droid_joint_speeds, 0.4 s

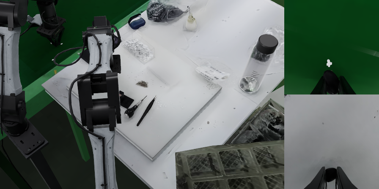R joints 51 143 128 -64 0 1, 328 180 30, 11 14 -98, 77 -64 0, 14. L joints 38 128 91 -56 0 -72, 314 479 -19, -4 -4 -100, 94 34 -5, 17. Camera -75 -420 960, 39 41 -82, 72 -69 0

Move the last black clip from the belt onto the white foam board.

[0.00, 0.00, 0.00, 0.00, 0.00, 0.00, 0.90, 0.00, 0.01, 0.02, -0.01, -0.01, 0.00, 0.87]
